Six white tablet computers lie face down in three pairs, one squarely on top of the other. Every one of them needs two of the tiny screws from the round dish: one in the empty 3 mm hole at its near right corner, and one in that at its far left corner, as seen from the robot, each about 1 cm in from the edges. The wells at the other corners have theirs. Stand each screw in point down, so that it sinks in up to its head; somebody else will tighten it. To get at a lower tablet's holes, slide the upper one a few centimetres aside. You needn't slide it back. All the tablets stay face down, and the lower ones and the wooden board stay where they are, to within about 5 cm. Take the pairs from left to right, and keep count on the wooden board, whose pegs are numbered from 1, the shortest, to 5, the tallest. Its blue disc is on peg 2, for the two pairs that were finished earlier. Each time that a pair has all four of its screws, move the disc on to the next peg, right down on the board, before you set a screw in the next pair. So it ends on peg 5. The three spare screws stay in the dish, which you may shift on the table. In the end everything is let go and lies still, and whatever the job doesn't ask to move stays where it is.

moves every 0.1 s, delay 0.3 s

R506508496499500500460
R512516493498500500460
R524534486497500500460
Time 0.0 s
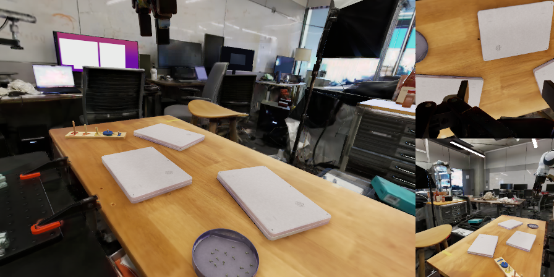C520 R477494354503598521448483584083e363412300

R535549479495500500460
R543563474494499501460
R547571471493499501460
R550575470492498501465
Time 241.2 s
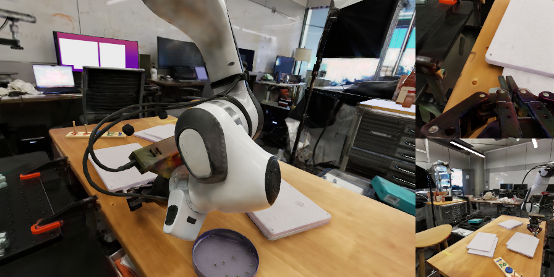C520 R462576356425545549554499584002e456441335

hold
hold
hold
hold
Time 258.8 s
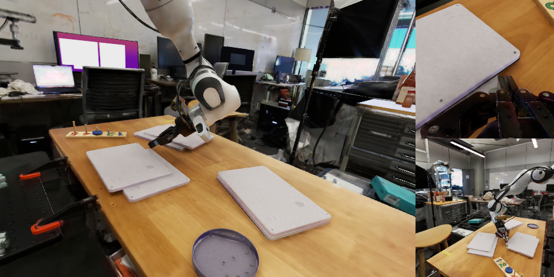C520 R456574427418557496497503600002e447453372

R494497501504501502498
R494498501504501502498
R495498501503502503498
R497498500502502503498
R499498500501501502498
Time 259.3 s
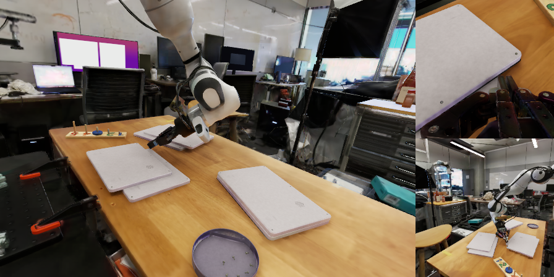C520 R455574427417556496497502600002e447453372

R500498500501501502498
R500499501
R499499501500500503498
R499500501500500503498
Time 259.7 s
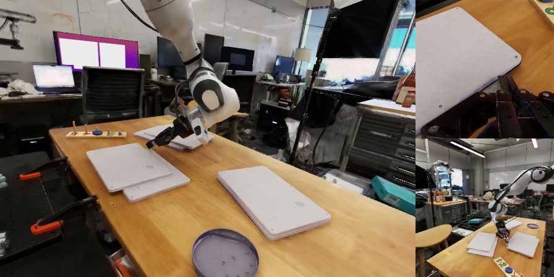C520 R455574427416555498498500600002e447453371

R500501501500500503498
R502503501
R503504501500500503498
R503504502
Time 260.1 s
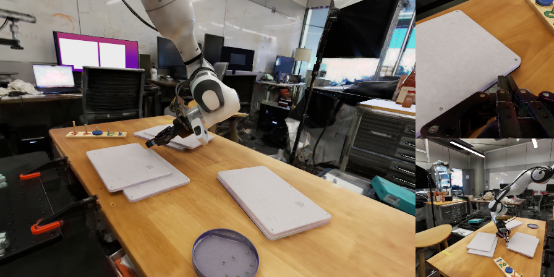C520 R454574426415553499498500600002e448454371

R503504503
R503503503500500502498
R503502503
R502502502500500502498
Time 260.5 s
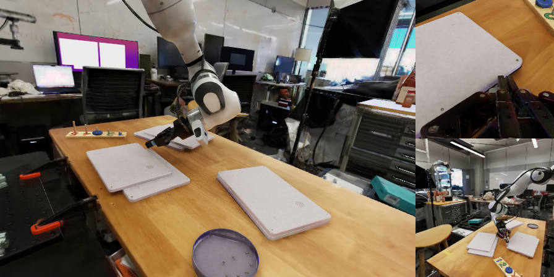C520 R454574426414551499498500600002e449455371

R502502501
R501502501500500502498
R501501500500500502498
R500501500500500503498
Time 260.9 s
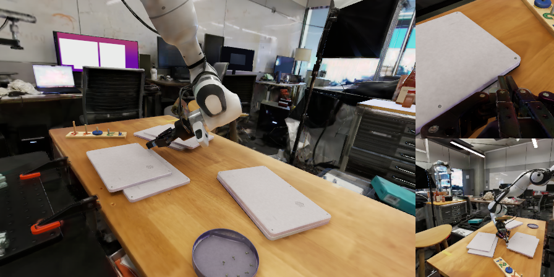C520 R455575427413549499498499600002e450458371

hold
hold
R500501500499500502498
hold
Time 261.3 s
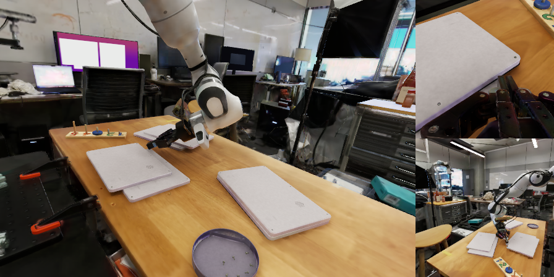C520 R455575427412547499498499600002e450460371

R500501500499500502498
hold
R500502500499500502498
hold
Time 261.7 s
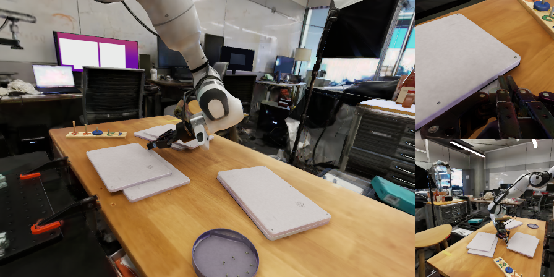C520 R455575427411546498498499600002e451461371

R500502500499500502498
hold
hold
hold
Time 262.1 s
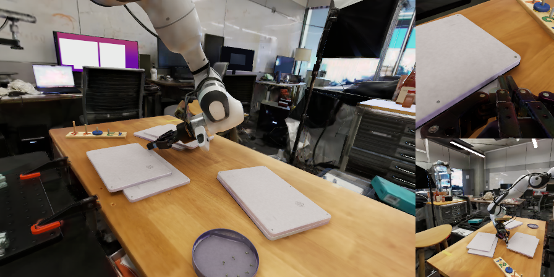C520 R455576427410544498498499600002e452463371

hold
hold
hold
R500501500499501500527
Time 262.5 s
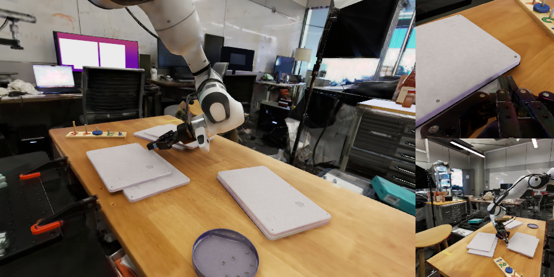C520 R455576427410543498497499600002e452464371

R500501500499501500527
R500501500500500500525
R500501500500500500516
R500501500500500500507
R501500499
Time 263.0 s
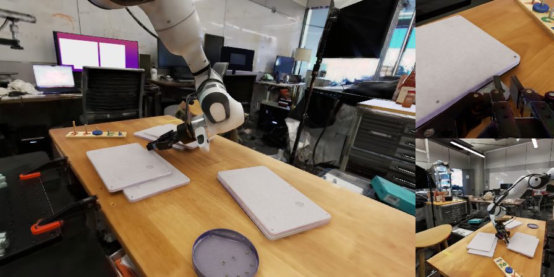C520 R455576427410543498498500600022e452464371

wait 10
R500496500
R500491500
R500487500
R499483499
R491472503500499496537
R482463507500498491537
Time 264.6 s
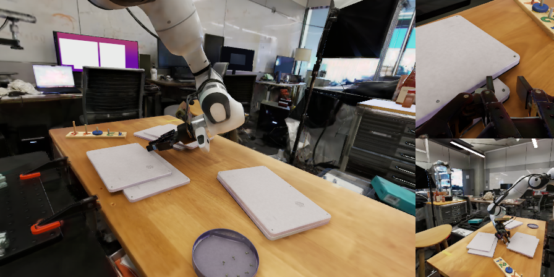C520 R455576427410543499498500600029e452464371

R465461514500497482535
R450465519500495473526
R434471521500494466517
R424476520500493462508
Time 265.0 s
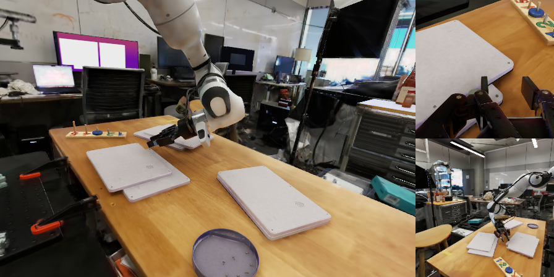C520 R454570431412548499498498600049e447456372

R421482515501492460500
R423487510502492459500
R428491507503493459500
R432493507504493459500
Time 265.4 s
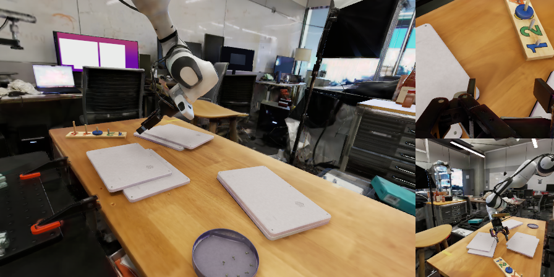C520 R436565445433574495491499600066e430436374

R438495507506493461500
R442496509507493463500
R453496507507494469500
R464497505506496474500
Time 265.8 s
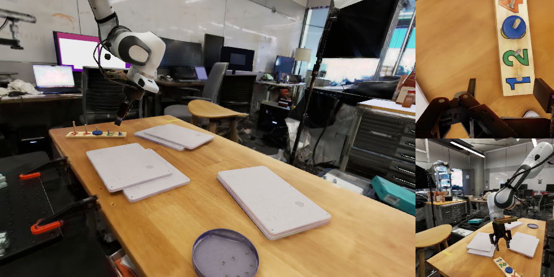C520 R414564453468595494484501599066e409423374

R483496499504497483500
R497495495503499491500
R507494492502499495500
R510494491502499497500
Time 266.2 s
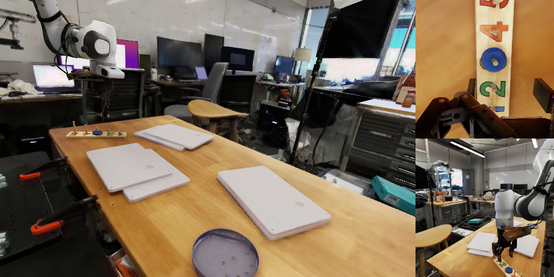C520 R398565459496600498479501598066e396420374

R507494490501499498500
R502494490
R500495491
R499495494
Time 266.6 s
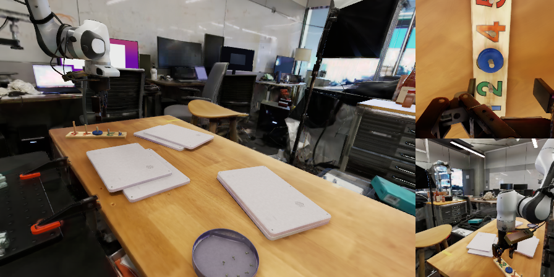C520 R400565459498600499479501598066e394420373

R499497496
hold
hold
R501502501
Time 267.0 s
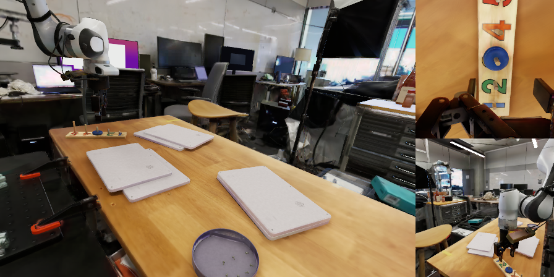C520 R400563456499600499478500598066e393418372

R501502502
R500502502
R500502502
R500502502
R500502502
R500502502
R500502502
R500502502
R500502502
R500501502
R500501503
R500500503
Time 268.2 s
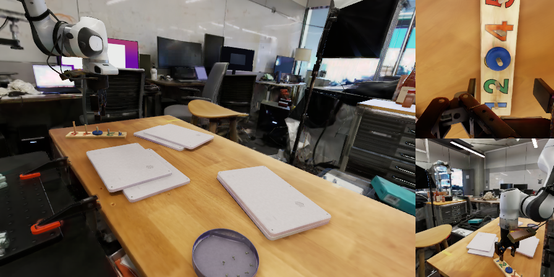C520 R400563456499600499478500598066e393418371

R500500502
hold
hold
hold
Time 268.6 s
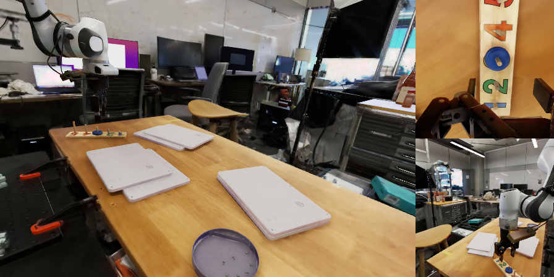C520 R400563457499600500478500598066e393418371

R497502498
R494503497
R491509495
R488514494
R489520494
R490524493
